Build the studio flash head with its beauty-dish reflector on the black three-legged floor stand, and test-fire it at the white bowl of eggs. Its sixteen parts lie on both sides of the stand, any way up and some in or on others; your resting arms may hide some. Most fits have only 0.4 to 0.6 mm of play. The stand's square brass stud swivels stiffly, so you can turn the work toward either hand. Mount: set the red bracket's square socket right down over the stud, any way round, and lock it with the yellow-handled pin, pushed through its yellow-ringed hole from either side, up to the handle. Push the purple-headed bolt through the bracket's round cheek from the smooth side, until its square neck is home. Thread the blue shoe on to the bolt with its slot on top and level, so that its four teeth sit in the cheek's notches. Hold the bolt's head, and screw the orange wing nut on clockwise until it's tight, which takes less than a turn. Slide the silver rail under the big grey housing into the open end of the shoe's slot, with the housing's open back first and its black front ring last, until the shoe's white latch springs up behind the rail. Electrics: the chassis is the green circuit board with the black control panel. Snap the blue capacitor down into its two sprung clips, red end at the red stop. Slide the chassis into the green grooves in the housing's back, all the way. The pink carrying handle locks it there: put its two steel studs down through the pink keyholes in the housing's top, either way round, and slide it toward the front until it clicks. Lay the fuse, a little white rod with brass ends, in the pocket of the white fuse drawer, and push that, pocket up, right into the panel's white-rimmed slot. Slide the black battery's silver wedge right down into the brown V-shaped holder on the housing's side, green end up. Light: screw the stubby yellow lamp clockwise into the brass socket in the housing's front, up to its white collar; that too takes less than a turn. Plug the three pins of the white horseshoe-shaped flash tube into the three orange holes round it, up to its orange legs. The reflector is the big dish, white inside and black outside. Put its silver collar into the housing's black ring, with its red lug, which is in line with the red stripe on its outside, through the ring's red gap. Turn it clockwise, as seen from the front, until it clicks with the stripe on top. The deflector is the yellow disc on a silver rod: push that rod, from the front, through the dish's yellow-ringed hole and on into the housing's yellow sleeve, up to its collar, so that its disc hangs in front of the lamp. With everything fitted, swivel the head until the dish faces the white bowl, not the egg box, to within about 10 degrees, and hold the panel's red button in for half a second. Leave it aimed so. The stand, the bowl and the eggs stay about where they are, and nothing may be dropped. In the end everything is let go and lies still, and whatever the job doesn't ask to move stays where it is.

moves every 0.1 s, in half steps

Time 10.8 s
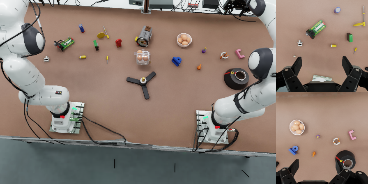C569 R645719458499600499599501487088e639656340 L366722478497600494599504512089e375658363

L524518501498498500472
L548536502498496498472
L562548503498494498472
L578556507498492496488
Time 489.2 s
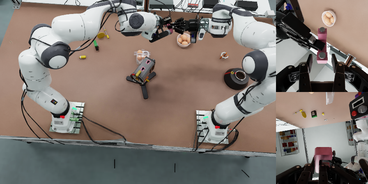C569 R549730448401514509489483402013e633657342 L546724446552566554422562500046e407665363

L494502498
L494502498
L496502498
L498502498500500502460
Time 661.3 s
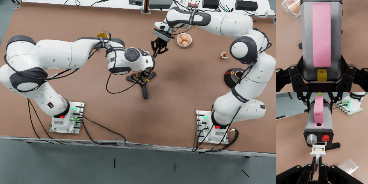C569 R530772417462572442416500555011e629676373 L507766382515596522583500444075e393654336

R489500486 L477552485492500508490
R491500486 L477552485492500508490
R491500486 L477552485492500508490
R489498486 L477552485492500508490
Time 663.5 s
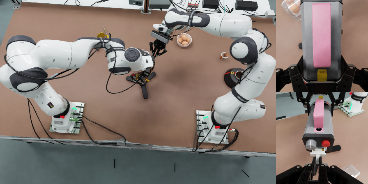C569 R527772413462571441415499553011e629676372 L507766382515597522583500444075e393654336

L477552485492500508490
R498500496 L477552485492500508490
R496500490500502500490 L477552485492500508490
R493500484 L477552485492500508490
R489498480500504500490 L477552485492500508490
R491498480 L477552485492500508490
R489498480500500498490 L477552485492500508490
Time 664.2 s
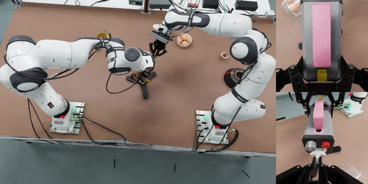C569 R527772412461570440416500554011e629676372 L507766382515597522583500444075e393654336

R487498479500496500490 L477552485492500508490
R485498475 L477552485492500508490
R481498471 L477552485492500508490
R483498473 L477552485492500508490
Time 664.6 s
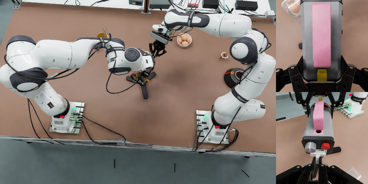C569 R526772412462570440416499554011e628675372 L507766382515597522583500444075e393654336

R485500475 L477552487492500508490
R485498475 L477552487492500508490
R485500477 L477552487492500508490
R485500477 L477552487492500508490
R485498477 L477552487492500508490
R485500477 L477552487492500508490
R487500477 L477552487492500508490
R489500480502502498490 L477552487492500508490
R493500482 L477552487492500508490
R491500480 L477552487492500508490
R489502478500498498490 L477552487492500508490
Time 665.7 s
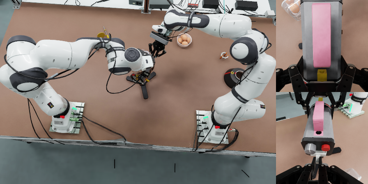C569 R526772411462571440415499553011e628675372 L507767382515597522583500444075e393654336

R491502480 L477552487492500508490
R491502480 L477552487492500508490
R493502482 L477552487492498508490
R493502482 L477552487492498508490
R493502484 L477552487492500508490
R493502484 L477552487492500508490
R493502484 L477552487492498508490
R495502486 L477552487492498508490
R495502486 L477552487492498508490
R491502482 L477552487492498508490
R489500476498502498490 L477552487492498508490
R489500476 L477552487492498508490
R485500471496500498490 L477552487492498508490
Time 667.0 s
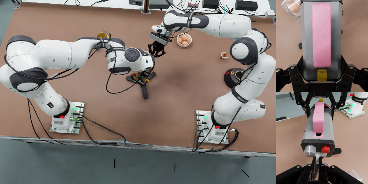C569 R525772410462571440415499553011e628675371 L507767382515597522583500444075e393654336

R483500467494498500490 L477552487492498508490
R483500467494498500490 L477552487492498508490
R483500467494498500490 L477552487492498508490
R483500469494498500490 L477552487492498508490
R483500469494498500490 L477552487492498508490
R483500469494498500490 L477552487492498508490
R483500469494498500490 L477552487492498508490
R483500469494498500490 L477552487492498508490
R483500469494498500490 L477552487492498508490
R487500477 L477552487492498508490
R491500484498498500490 L477552487492498508490
R496500490 L477552487492498508490
R500500498500500500490 L477552487492498508490
R500500498500500500515 L477552487492498508490
R500500498500500500515 L477552487492498508490
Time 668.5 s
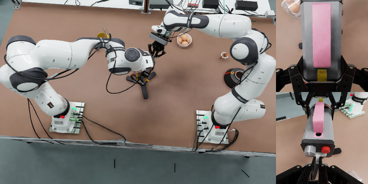C569 R525772410462571440415499553015e628675371 L507767382514597522583500444075e393654336

R500500498500500500515 L477552487492498508490
R500500502500500500507 L477552487492498508490
R500496510 L477552487492498508490
R500494512 L477552487492498508490
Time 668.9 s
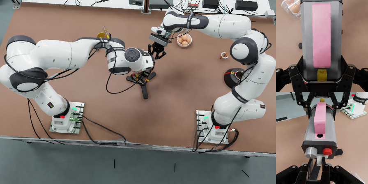C569 R525772408463570440415500552026e628675371 L507767382514597522583500444075e393654336

R500494512 L477552487492498508490
R500494512 L477552487492498508490
R500494512 L477552487492498508490
R500494510 L477552487492498508490
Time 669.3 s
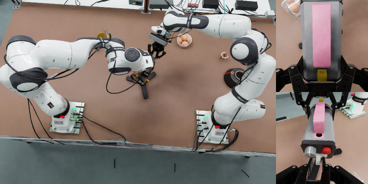C569 R525772409462571440415499553026e628675371 L507767382514597522583500444075e393654336

R502496506 L477552487492498508490
L477552487492498508490
L477552487492498508490
R506492506 L477552487492498508490
R513482513 L477552487492498508490
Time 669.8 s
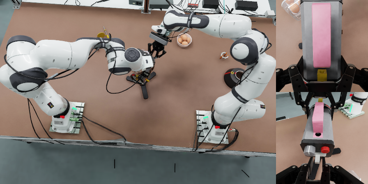C569 R525771410462571441415498553026e628675371 L507767382514597522583500444075e393654336

R517474519 L477552487492498508490
R521470523 L477552487492498508490
R521470523 L477552487492498508490
R519472521 L477552487492498508490
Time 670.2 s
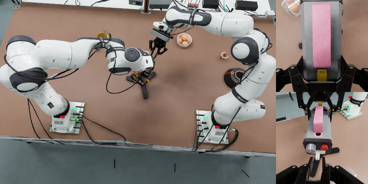C569 R527767414461570441415498553026e629675371 L507767382514597522583500444075e393654336

R519476519 L477552487492498508490
R517480517 L477552487492498508490
R514488511 L477552487492498508490
R512496508 L477552487492498508490
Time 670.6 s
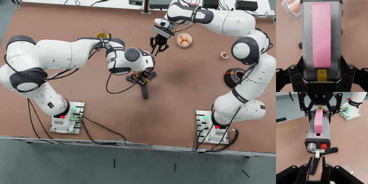C569 R528763416460570440415497553026e630675372 L507767382514597522583500444075e393654336

R510502502 L477552487492498508490
R510504500 L477552487492498508490
R510504500 L477552487492498508490
R510504500 L477552487492498508490
R508504502 L477552487492498508490
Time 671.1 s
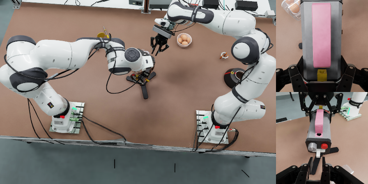C569 R529763416461570440415498553026e630675372 L507767382514597522583500444075e393654336

R506504502 L477552487492498508490
L477552487492498508490
L477552487492498508490
L477552487492498508490
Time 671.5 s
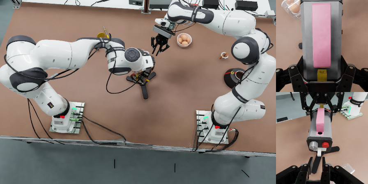C569 R530764416462571440415499553026e630675372 L507767382514597522583500444075e393654336

L477552487492498508490
L477552487492498508490
L477552487492498508490
L477552487492498508490
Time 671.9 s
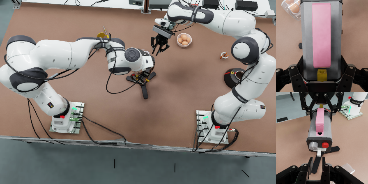C569 R529763416462571440415499553026e630675372 L507767382514597522583500444075e393654336

L477552487492498508490
L477552487492498508490
L477552487492498508490
L477552487492498508490
L485548485492492506490
L491544484492484506490
L497538482494476504490
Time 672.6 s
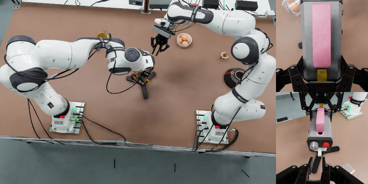C569 R529764416462571440415499553026e630675372 L507767382514597522585500447075e394654336

L503534480494472504490
L507534480494464506490
L513534477494458506490
L517534479494452506490
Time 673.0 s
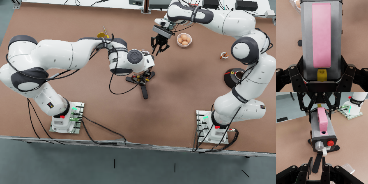C569 R529764416462571440415499553026e630675372 L508767381511597524592499461075e395655337

L521534479494450504490
L523534481494448504490
L523534481492448504490
L525534483492448504490
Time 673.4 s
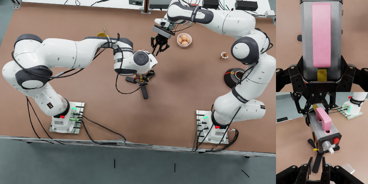C569 R529764416462571440415499553026e630675372 L510767380505597525599499485075e399656339

L527534483494448504490
L527534483494448504490
L527534483494448504490
L529532485494448504490
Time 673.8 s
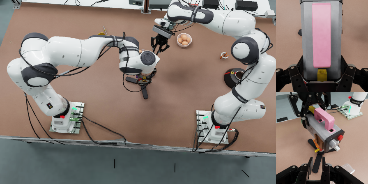C569 R529764416462571440415499553026e630675372 L512766380498597525600499510075e403658342

L529532485494448504490
L529532487494448504490
L531532487496448504490
L532532489496448502490
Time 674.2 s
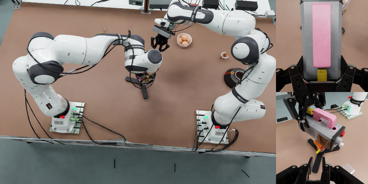C569 R529764416462571440415499553026e630675372 L514766381492597523594500534075e408660345

L532532489496448502490
L532532489496448502490
L532532491496448502490
L532532491494448502490
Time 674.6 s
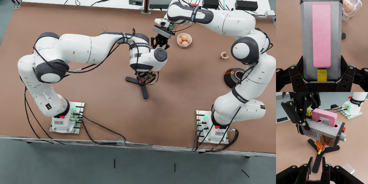C569 R529764416462571440415499553026e630675372 L516766382487597521583499556075e412663348

L532532493494448502490
L532530495494448502490
L532530495492448502490
L532530495492446500490
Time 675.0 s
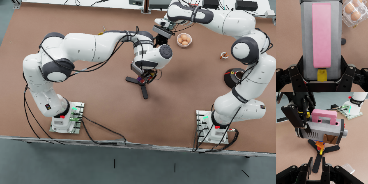C569 R529764416462571440415499553026e630675372 L518766383482597518567499574075e417666350

L532530497492446500490
L532530497494446500490
L532530497494446500490
L524514499496464502490
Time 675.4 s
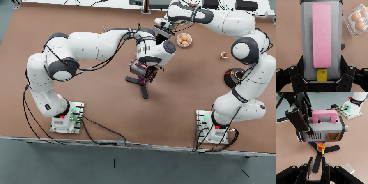C569 R529764416462571440415499553026e630675372 L519766385478597513547499588075e420668352

L516500501498480502490
L516500497498490502490
L514500497498494500490
L516500495498494500490
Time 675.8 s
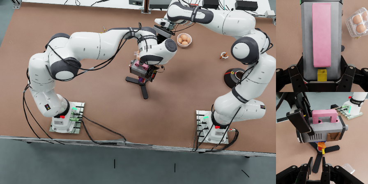C569 R529764416462571440415499553026e630675372 L519766385476597511543500590075e422670353

L516500495498494500490
L516500495498494500490
L516502495498494500490
L516502495
L516502495
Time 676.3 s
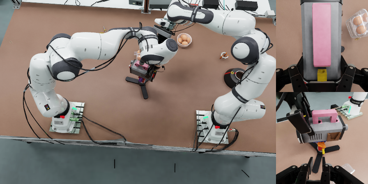C569 R529764416462571440415499553026e630675372 L519766386475596511541500591075e423670353

L514502493
L512502496
L510502496
L508502496
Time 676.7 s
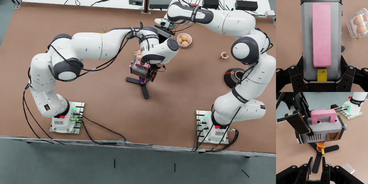C569 R529764416462571440415499553026e630675372 L520766385475596510540501592075e423671353

L508502496
L506502496
L506502496
L498500498
L490500502500504500490
L490500502500504500514
L490500502500504500514
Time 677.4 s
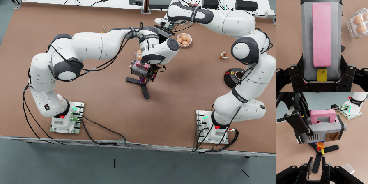C569 R529764416462571440415499553026e630675372 L520766385475596510540501592076e423671353

L490500502500504500514
L488500502500504500511
L478508501
L474514501
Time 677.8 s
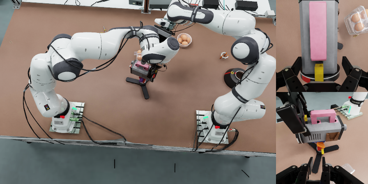C569 R529764416462571440415499553026e630675372 L522764385477597511541500591088e423671352

L474516501
L478512501
L484504505
L492498504
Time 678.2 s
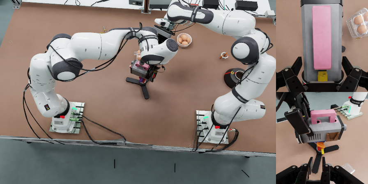C569 R529764416462571440415499553026e630675372 L519767385475596510542501591088e423670352

L498496504
hold
L504500498
L510484496
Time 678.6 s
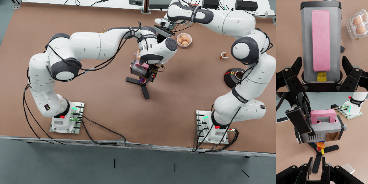C569 R529764416462571440415499553026e630675372 L518766386476596511542500591088e422670352

L514468493
L518444491500498500490
L520426489500496500490
L510402498500488498490
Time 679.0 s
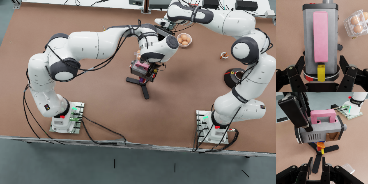C569 R529764416462571440415499553026e630675372 L520759385477597511541499591079e421669352

L500388506500480496500
L469392533500474494500
L438400559502470492500
L421430571500472494500
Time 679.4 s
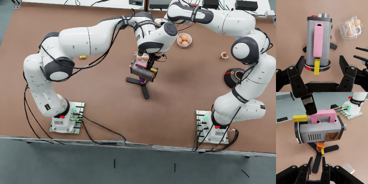C569 R529764416462571440415499553026e630675372 L517743391481598510532497595079e416665350

L411458570500474494500
L408480562500478496500
L435494537500486498500
L439502537500490498500
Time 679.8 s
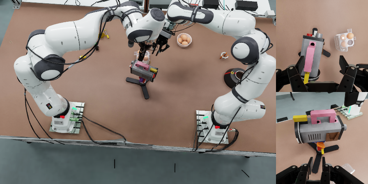C569 R529764416462571440415499553026e630675372 L505739401482598508522496597079e407660349

L442504538500490496500
L434504549500488496500
L446502540500492496500
L442502544500492496500
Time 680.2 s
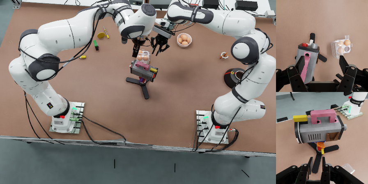C569 R529764416462571440415499553026e630675372 L496740407483598507517496598079e402658348

L440506544500492494500
L432508551500490494500
L446508538498492496500
L444508540498492496500
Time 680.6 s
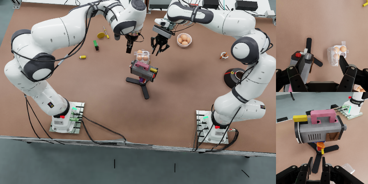C569 R529764416462571440415499553026e630675372 L487741415485599506513495599079e397656346

L444510542500492496500
L438514551500492494500
L452510538500494496500
L448512540498492496500
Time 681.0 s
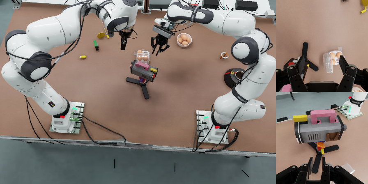C569 R529764416462571440415499553026e630675372 L478743422486599506509495600079e393655346

L446514542500492496500
L438518549500492494500
L452514538500494496500
L450516540498494496500
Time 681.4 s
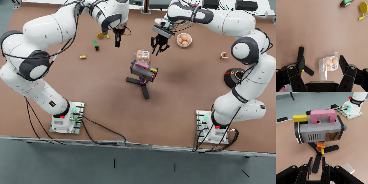C569 R529764416462571440415499553026e630675372 L469746429487599505505495600079e391655345

L448516542500492496500
L442520548500492494500
L456516538500494496500
L452518540498494496500
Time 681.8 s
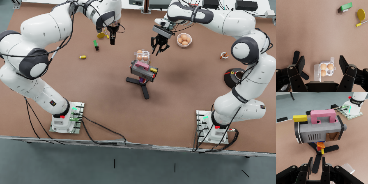C569 R529764416462571440415499553026e630675372 L460750436489599505501495600079e389655346

L452520542500494496500
L444526548500492494500
L458520540500494496500
L454524540498494496500
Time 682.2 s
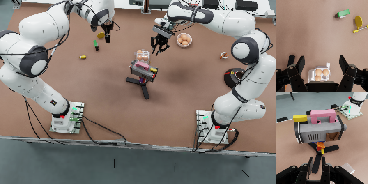C569 R529764416462571440415499553026e630675372 L451754442490599504497496600079e388654347

L454526544498494496500
L448532550498492496500
L462528544500494496500
L462536546498494496500
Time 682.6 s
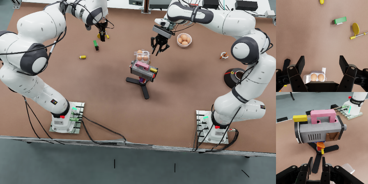C569 R529764416462571440415499553026e630675372 L442758447492600504493496600079e386655348

L462542550498492496500
L456550558498492496500
L468544551498494498500
L466550553498494498500
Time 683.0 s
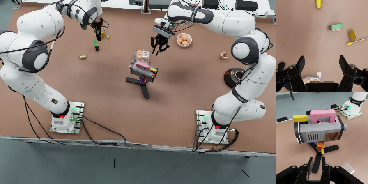C569 R529764416462571440415499553026e630675372 L434763453494600503489496599079e386655351

L466554555498492498500
L460560560498490496500
L470550551498492498500
L470556551496492498500
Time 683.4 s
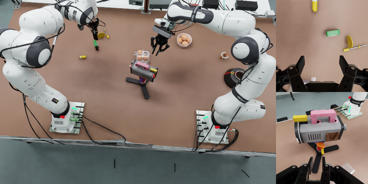C569 R529764416462571440415499553026e630675372 L427770458495600503484496599079e387656355

L470562551496492498500
L470566553496492496500
L466578555498490496500
L466586557498490496500
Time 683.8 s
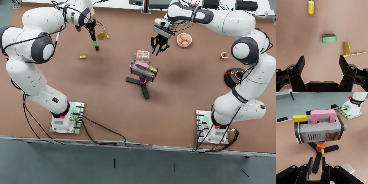C569 R529764416462571440415499553026e630675372 L421778463498600502478498598079e388658360

L480568545498492498500
L488568539496492498500
L493564534496492498500
L499550532
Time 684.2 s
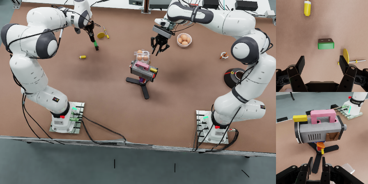C569 R529764416462571440415499553026e630675372 L417787466499600501473499596079e389661366

L501552532498496500500
L503550530498496500500
L505544528
L507542526
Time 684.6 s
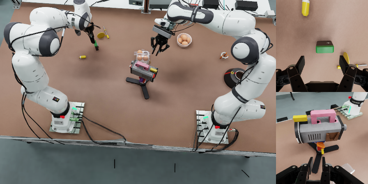C569 R529764416462571440415499553026e630675372 L416792467500600500471500596079e390663369

L507538526498498500500
L509536524
L509532524
L509532524
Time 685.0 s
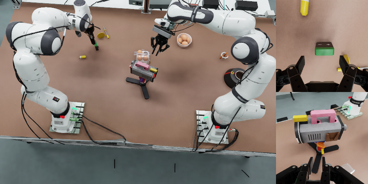C569 R529764416462571440415499553026e630675372 L416796467500600500470500595079e390664371

L509532524
L511532522
L511530522
L511524522
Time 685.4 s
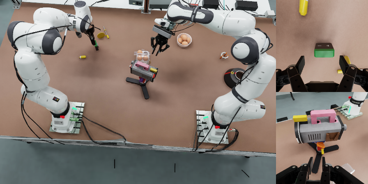C569 R529764416462571440415499553026e630675372 L415798468500600500469500595079e391665372

L511520522
L511516522
L511514522
L511514520
